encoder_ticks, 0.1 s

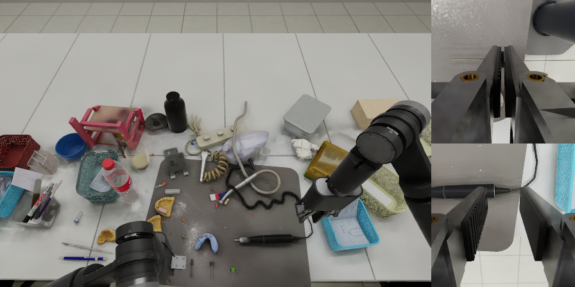R joints -42 57 60 -102 56 125 39, 451 -353 144, 0 -1 -100, 0 -100 1, 27. L joints -112 -113 156 -93 -16 122 14, 338 11 52, -4 0 -100, -100 0 4, 2. Camera 254 -114 771, 57 0 -82, 0 -100 0
1571,2694,2728,893,2686,3466,2489,27,775,762,3819,990,1871,3442,2213,2

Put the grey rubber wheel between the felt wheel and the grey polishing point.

1571,2694,2728,893,2686,3466,2489,30,772,782,3846,1006,1851,3410,2193,0
